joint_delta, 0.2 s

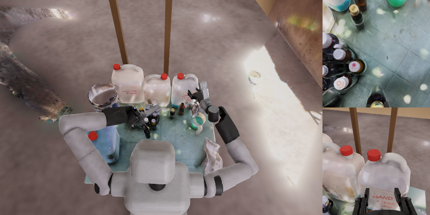R joints 39 56 -32 -104 70 37 -14, 608 -215 336, 88 32 -35, 34 -94 0, 49. L joints -118 37 129 -110 -114 46 7, 404 86 176, 16 -22 -96, -83 -56 -1, 28. Camera -166 -13 1310, 55 0 -84, 2 -100 1

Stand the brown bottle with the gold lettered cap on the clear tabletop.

R500500500500500500500501 L555407509495411421600472
